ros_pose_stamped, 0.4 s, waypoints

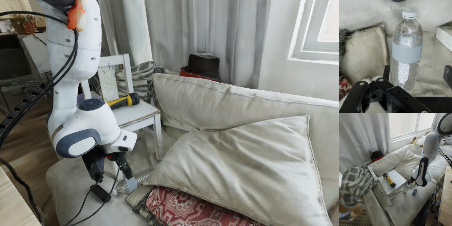R 445 54 143, 20 10 -98, 30 94 15, 79. Camera 160 -439 668, 68 56 -47, 60 -80 -8
pose: {position: {x: 0.4452, y: 0.0541, z: 0.1427}, orientation: {x: 0.157, y: 0.981, z: 0.065, w: 0.089}}
gripper: {position: 0.0793}

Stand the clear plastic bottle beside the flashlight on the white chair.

pose: {position: {x: 0.4698, y: 0.0593, z: 0.0346}, orientation: {x: 0.163, y: 0.980, z: 0.063, w: 0.096}}
gripper: {position: 0.0787}
